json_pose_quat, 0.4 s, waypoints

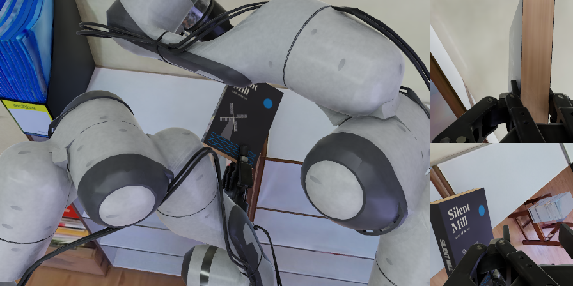R 525 -55 564, 6 -68 -73, -47 -67 58, 60. L 434 -50 359, 94 -4 35, -33 -40 85, 28. Camera -102 -70 1210, 54 8 -84, 15 -99 0
{"right": {"position": [0.525, -0.055, 0.564], "rotation": [0.348, 0.906, -0.212, 0.116], "gripper": 0.060}, "left": {"position": [0.434, -0.050, 0.359], "rotation": [0.458, 0.485, 0.300, 0.682], "gripper": 0.028}}

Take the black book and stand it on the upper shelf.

{"right": {"position": [0.501, -0.033, 0.539], "rotation": [0.416, 0.862, -0.258, 0.129], "gripper": 0.059}, "left": {"position": [0.436, -0.117, 0.375], "rotation": [0.472, 0.455, 0.202, 0.727], "gripper": 0.000}}
